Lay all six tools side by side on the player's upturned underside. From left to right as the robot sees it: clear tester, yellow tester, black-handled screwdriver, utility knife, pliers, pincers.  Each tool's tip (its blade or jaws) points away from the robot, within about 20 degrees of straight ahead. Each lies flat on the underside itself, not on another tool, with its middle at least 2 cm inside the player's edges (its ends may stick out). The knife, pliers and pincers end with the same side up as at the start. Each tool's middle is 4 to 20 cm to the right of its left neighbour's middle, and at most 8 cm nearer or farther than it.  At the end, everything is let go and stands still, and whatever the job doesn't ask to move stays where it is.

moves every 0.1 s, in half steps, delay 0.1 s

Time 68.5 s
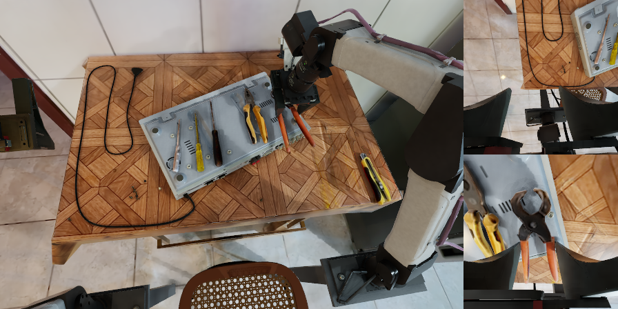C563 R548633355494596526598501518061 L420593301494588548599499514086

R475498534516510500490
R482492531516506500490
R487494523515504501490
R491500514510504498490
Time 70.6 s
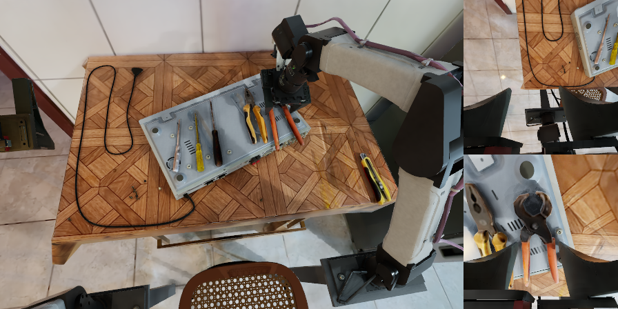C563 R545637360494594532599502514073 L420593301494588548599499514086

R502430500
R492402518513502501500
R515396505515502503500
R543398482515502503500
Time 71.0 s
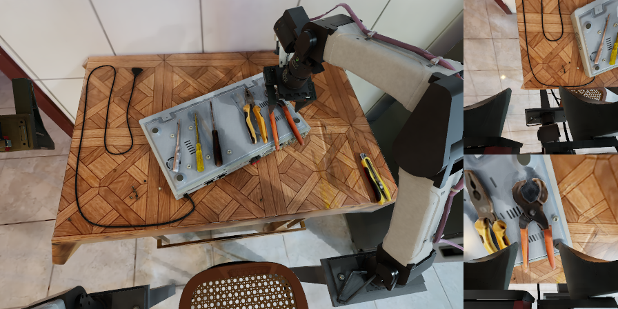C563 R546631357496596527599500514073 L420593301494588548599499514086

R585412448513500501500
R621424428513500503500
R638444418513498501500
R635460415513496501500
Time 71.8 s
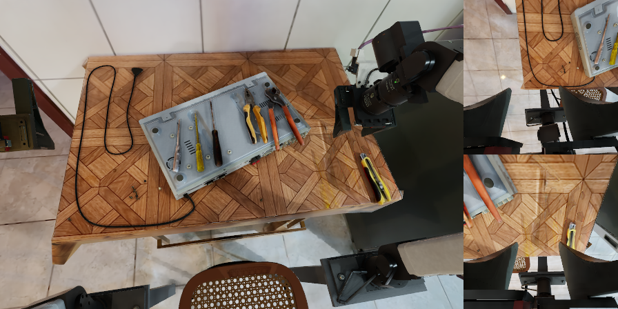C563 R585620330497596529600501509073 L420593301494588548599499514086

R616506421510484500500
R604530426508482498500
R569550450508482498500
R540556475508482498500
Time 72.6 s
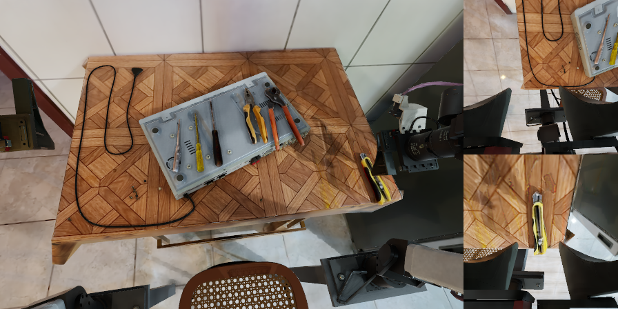C563 R609633313494595531599501515073 L420593301494588548599499514086

R501492506506498499500
R502490508506498499500
R502490508506498499500
R502490508506500499500
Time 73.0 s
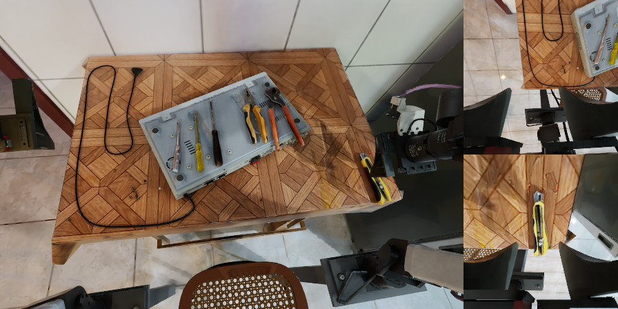C563 R609634312494595530599502516073 L420593301494588548599499514086

R504490507506500499500
R504492507
R501492506
R501494504
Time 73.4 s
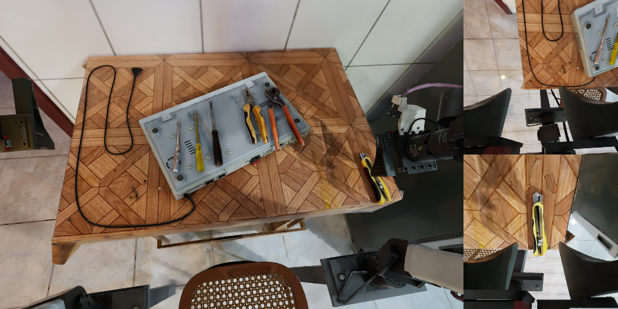C563 R609634313494595532599501516073 L420593301494588548599499514086

R500496502
hold
hold
hold
R501508494500492500480
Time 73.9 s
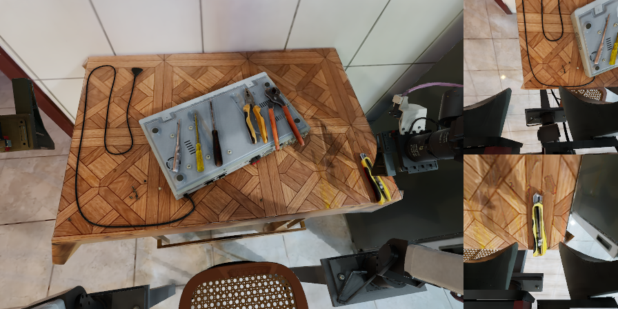C563 R609633313494594533599501516073 L420593301494588548599499514086

R501520485500486500480
R501536485500488500488
R498548484498492500500
R497550486496494501500
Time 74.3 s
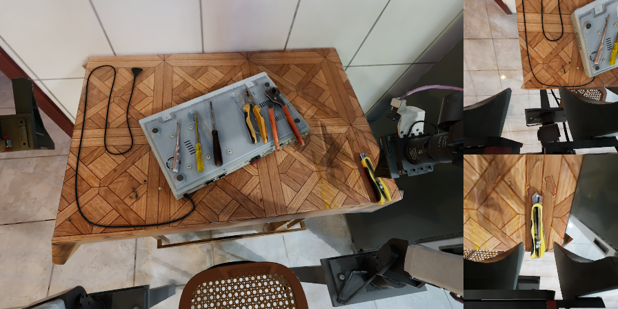C563 R610636313493593535598499520053 L420593301494588548599499514086

R495552487492498502500
R495550487492498502500
R494548483490500502500
R494540481490500502500
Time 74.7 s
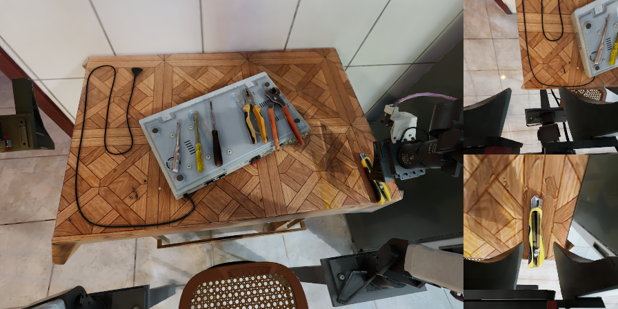C563 R610641313494593537598498522053 L420593301494588548599499514086

R495536485490500502500
R495528485490500502500
R495524485491500504500
R495520485490500502500
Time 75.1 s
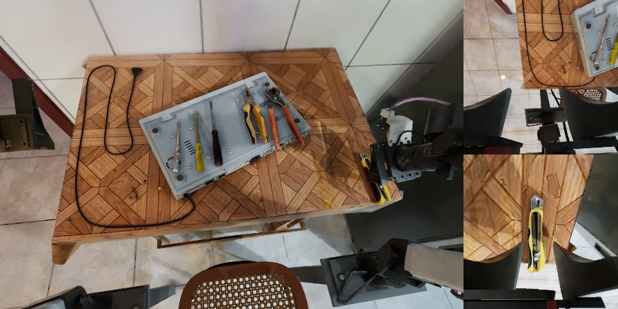C563 R610644313493593536598498522053 L420593301494588548599499514086

R495520485490500502500
R495518487492500502500
R495518487492500502500
R495514489494500501500
R498508492
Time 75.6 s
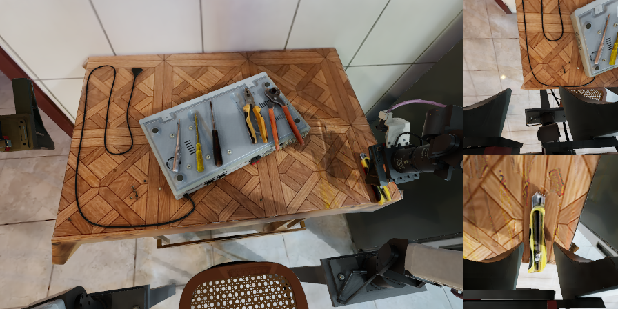C563 R610646312493594534598500522053 L420593301494588548599499514086

R499504496
hold
hold
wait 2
R502500500500500500460
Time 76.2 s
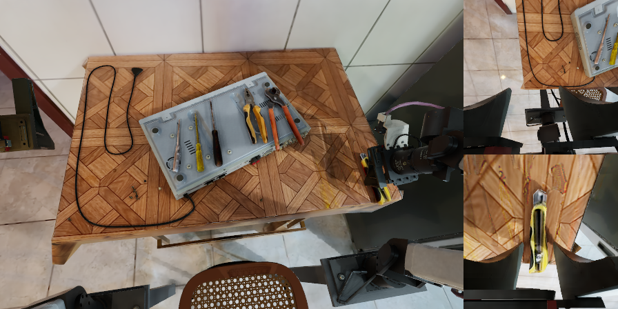C563 R609646311492594533598500522053 L420593301494588548599499514086

R502500500500500500460
R500500500500500500465
R500500500500500500470
R500500500500500500470
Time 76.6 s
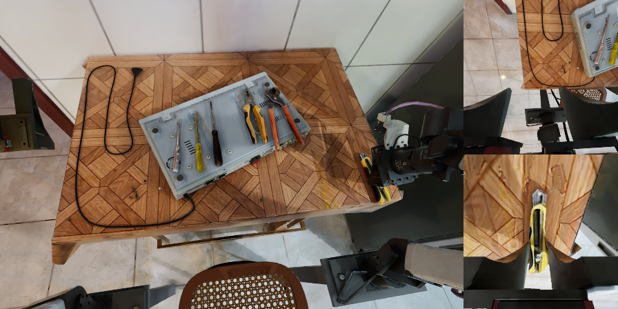C563 R610646311492594533598500522031 L420593301494588548599499514086

R500500500500500500470
R500478500
R500458500
R503416503
R507378521509500496490
R497344542517500494490
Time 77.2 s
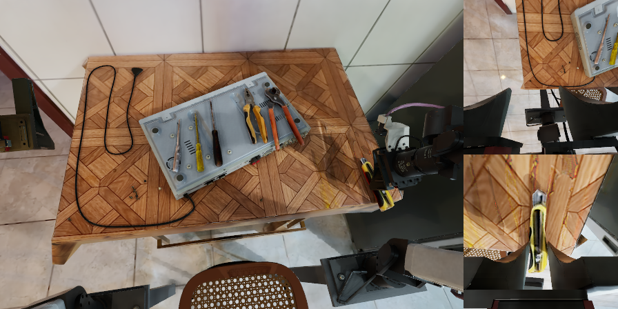C563 R608639307490596526597505522031 L420593301494588548599499514086

R483332543517500494490
R435362549515502495490
R396396558513504495490
R367436554510508498490
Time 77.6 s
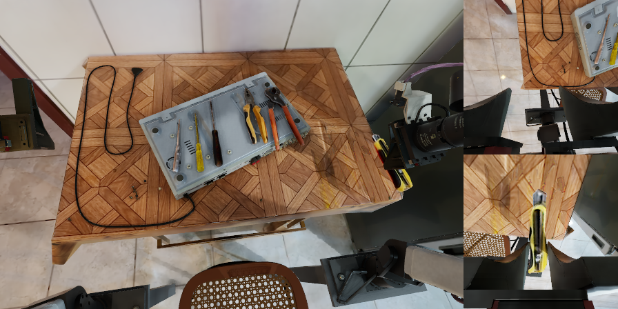C563 R599618314490595530596501528031 L420593301494588548599499514086

R360462552506516499490
R360478552502520500490
R360480560506522499490
R357478565508522500490
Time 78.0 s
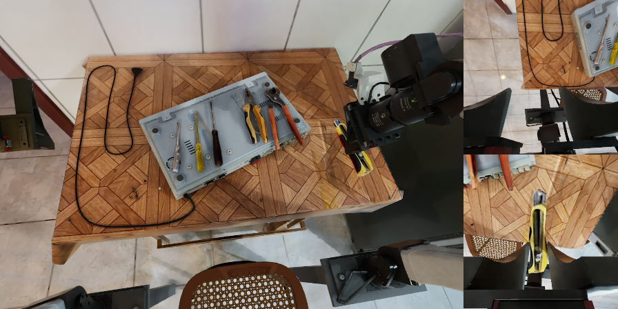C563 R576617320490596528595502531031 L420593301494588548599499514086

R355476565510522500490
R353476565510520500490
R350476564511518502490
R351478560508518500490
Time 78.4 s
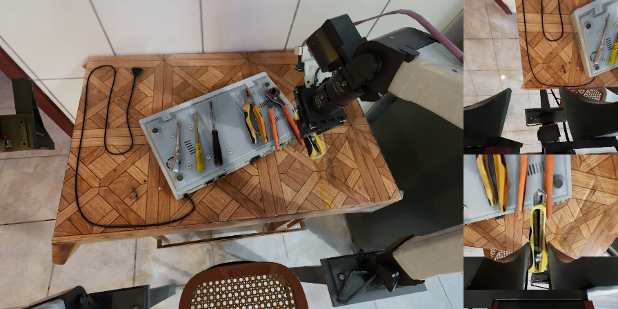C563 R551616329491595529596501528031 L420593301494588548599499514086

R353480557508516500490
R351490558509514502490
R353500557511512502490
R381528547509512502490
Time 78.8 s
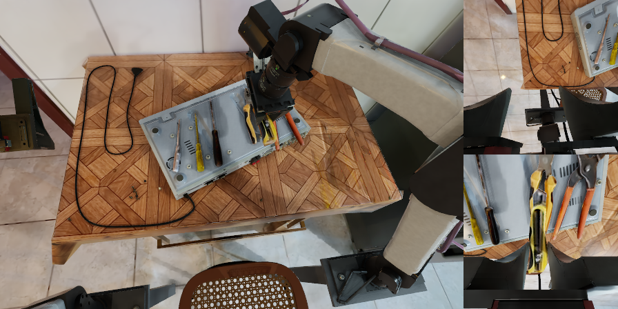C563 R525617338492595529597500525031 L420593301494588548599499514086

R412554536508510500490
R454560523506510501490
R476552520509508502490
R492538508508506500490
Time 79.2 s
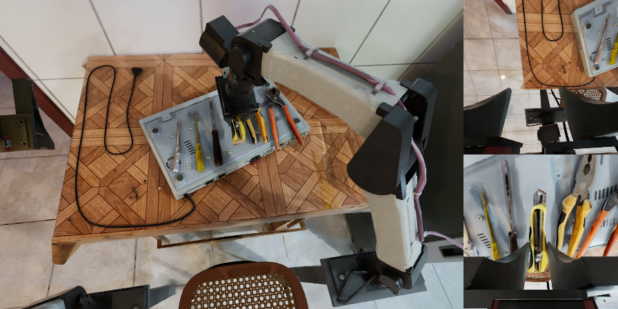C563 R511628343492595530597501523031 L420593301494588548599499514086

R502536500503504497490
R502524500505504497490
R500516500505502497490
R500508500505502497490
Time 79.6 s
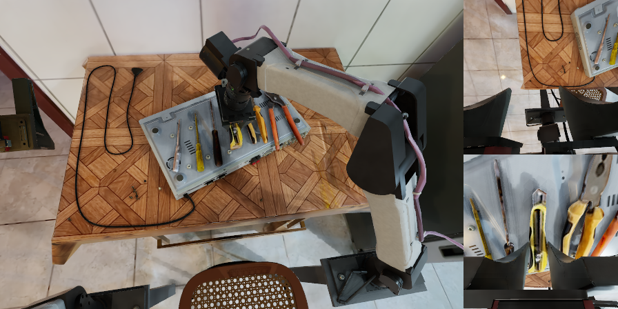C563 R511636343493595530598500522031 L420593301494588548599499514086

R496504501506502499490
R498500500
hold
hold
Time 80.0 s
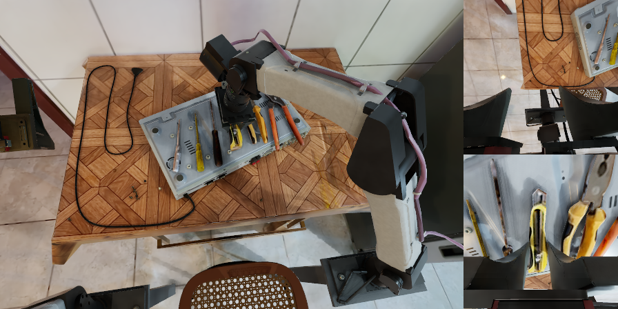C563 R511637343493595531598500522031 L420593301494588548599499514086

hold
R500500498503502497520
R498500498503502497520
R498500498504502499517
R504500499
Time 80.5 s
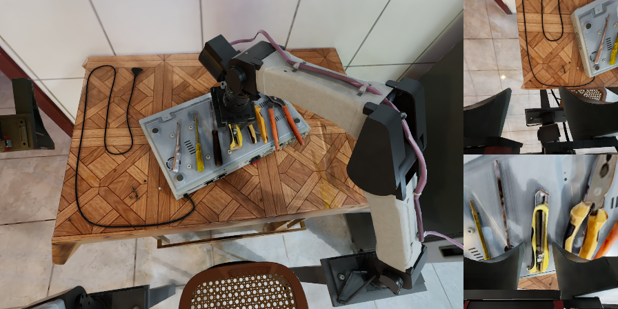C563 R510637343492594532598501522049 L420593301494588548599499514086

R506500499
R504500499
R504500499
R504478499
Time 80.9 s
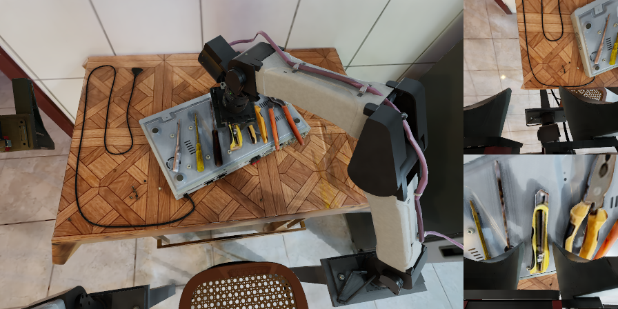C563 R510637343493594533598500521050 L420593301494588548599499514086

R504456499
R502428502
R488404513505500505500
R486384509519498510500
R487380499529494512500
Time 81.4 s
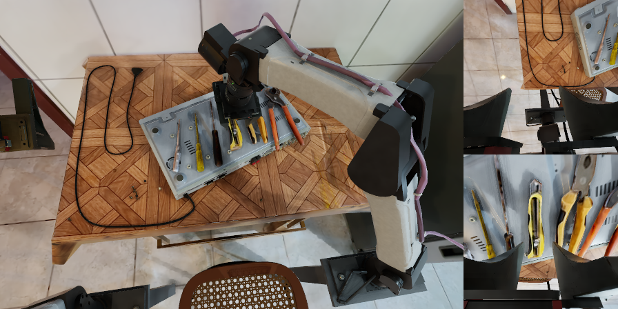C563 R512626342495595532598498521050 L420593301494588548599499514086

R495374470539488512500
R497350451551484517500
R505358448547484516500
R513382456537488510500
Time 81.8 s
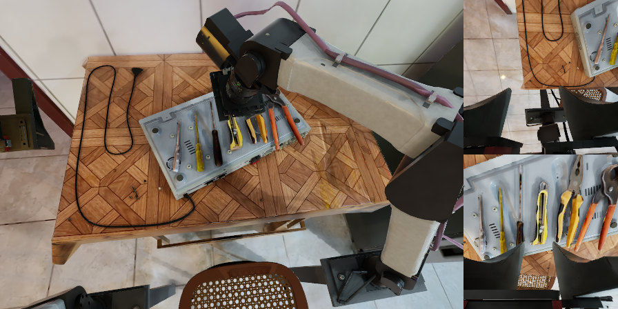C563 R511613336487588546597500526050 L420593301494588548599499514086

R514422470523492503500
R512450479516494500500
R506464489510496500500
R503464495509496502500
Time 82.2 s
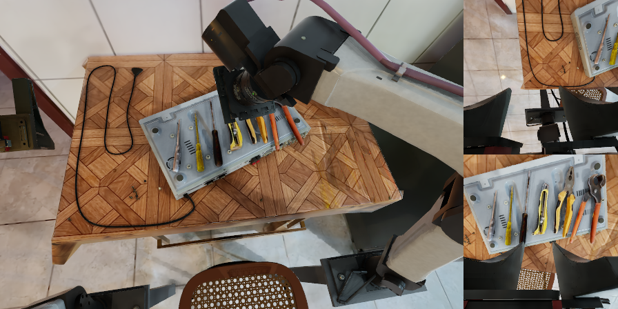C563 R512604331484582555595499530050 L420593301494588548599499514086

R502462500509498504500
R502464498507498505500
R502464498507496505500
R500464498507496505500
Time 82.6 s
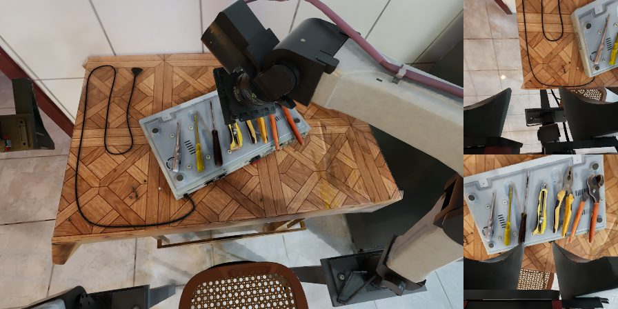C563 R512604331484581556596498529050 L420593301494588548599499514086

R500468498507496505500
R500476500
R498488500
R497494503
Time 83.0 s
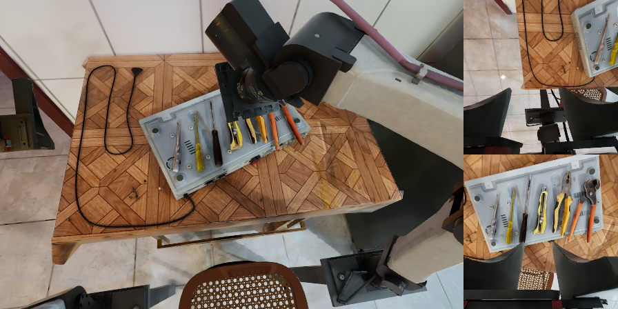C563 R513600330482580558595499531050 L420593301494588548599499514086

R497498503
R496496501
R496498501
R497498503
R497498503
R497498503
hold
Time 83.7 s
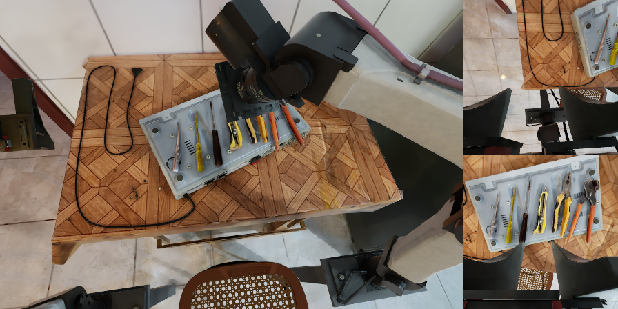C563 R513599330482579558595499531050 L420593301494588548599499514086

hold
hold
hold
hold
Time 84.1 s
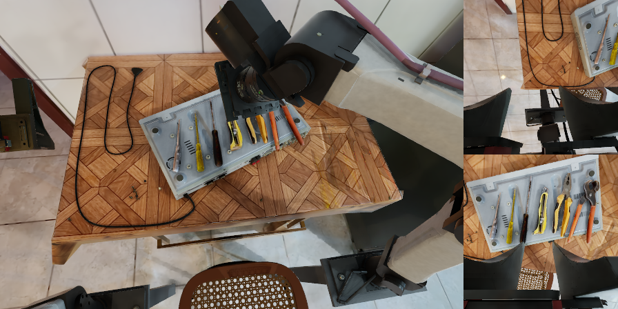C563 R512599330482579558595499531050 L420593301494588548599499514086

hold
hold
hold
hold
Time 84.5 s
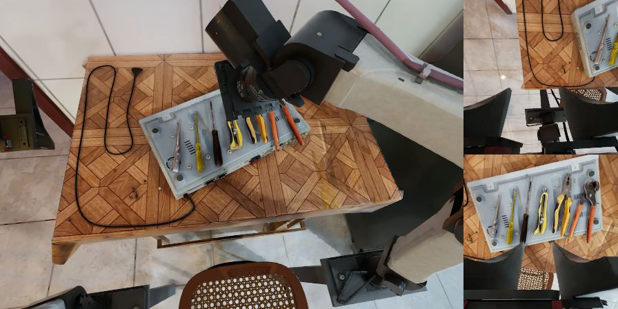C563 R512599330482579558595499531050 L420593301494588548599499514086

hold
hold
hold
hold
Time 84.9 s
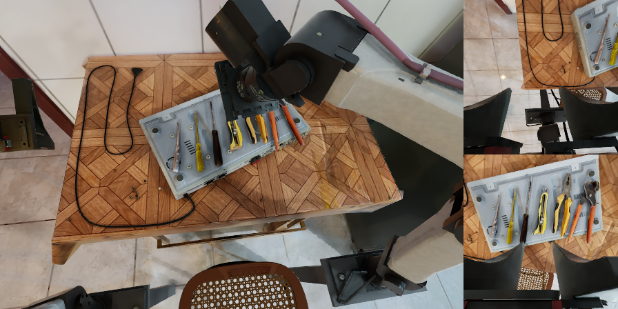C563 R512599330481579558595499531050 L420593301494588548599499514086

done
